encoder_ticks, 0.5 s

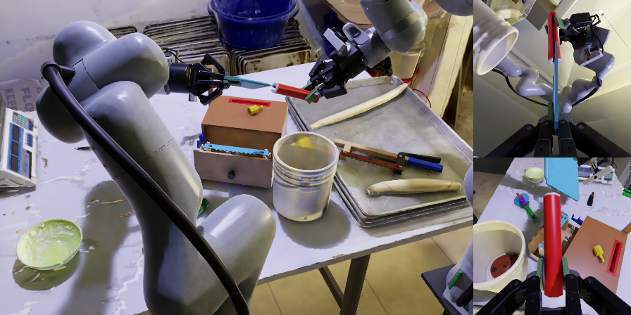R joints -4 7 7 -126 66 115 -135, 532 -88 256, 1 84 -55, 99 7 13, 27. L joints 38 41 -38 -96 -53 77 -8, 530 113 332, -44 -90 3, 64 -30 71, 4. Camera -482 407 966, 74 -22 -64, -29 -96 -1
2004,2133,2127,617,2794,3362,516,27,2476,2515,1611,959,1449,2928,1963,4

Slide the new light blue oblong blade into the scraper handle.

2004,2134,2127,617,2794,3362,516,0,2475,2532,1606,974,1452,2927,1959,0
